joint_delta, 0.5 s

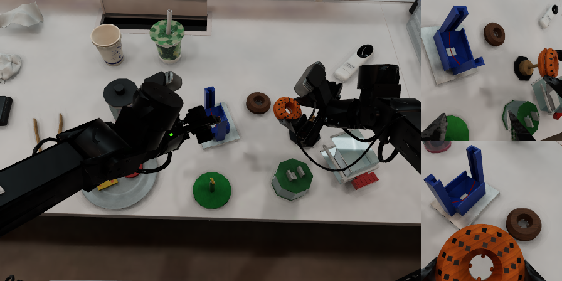R joints 0 95 63 -21 -45 -40, 400 -186 137, 41 70 -59, 83 -55 -7, 64. L joints -44 86 69 -24 -4 -52, 326 15 189, 57 -46 -68, 0 -83 56, 49. Camera 8 -6 737, 47 -1 -88, 1 -100 2

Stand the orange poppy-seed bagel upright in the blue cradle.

R555556446715329510495 L500500502495502500499
